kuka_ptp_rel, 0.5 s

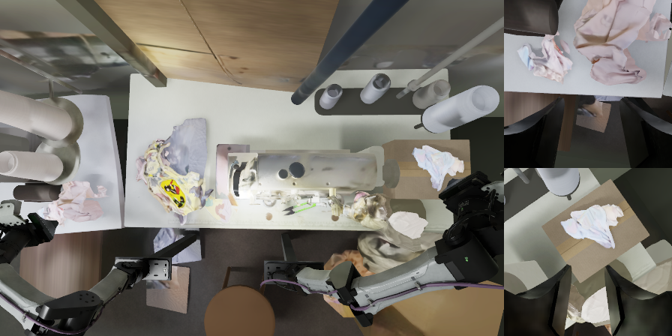R joints -55 115 142 -69 -16 -13, 307 -645 347, 64 -44 -63, -57 -82 -1, 37. L joints 65 82 74 -60 28 52, 179 525 182, 57 9 -82, 13 -99 -2, 60. Camera 299 -195 1068, 7 7 -100, 1 -100 -7

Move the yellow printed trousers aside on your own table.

R: GRIP(36.3)
L: PTP_REL {A1 -9.99, A2 -10.63, A3 -7.45, A4 0.90, A5 -2.63, A6 -8.02}
L: GRIP(60.0)
